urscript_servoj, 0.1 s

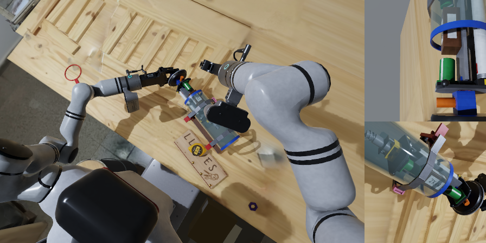R joints 87 69 -127 -68 -78 -68 39, 459 14 266, 30 49 -82, -27 87 42, 38. L joints 0 -118 77 94 101 55 -32, 444 156 111, 74 -59 -31, -32 9 -94, 32. Camera 228 -95 763, 11 19 -97, 54 -84 -10
servoj([1.5233, 1.2089, -2.2222, -1.1830, -1.3587, -1.1871, 0.6892]) # right
rq_move(104) # right
servoj([-0.0052, -2.0549, 1.3452, 1.6394, 1.7711, 0.9569, -0.5614]) # left
rq_move(128) # left

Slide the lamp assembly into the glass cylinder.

rq_move(101) # right
servoj([0.0349, -2.0649, 1.4436, 1.6996, 1.8120, 0.8834, -0.6141]) # left
rq_move(255) # left
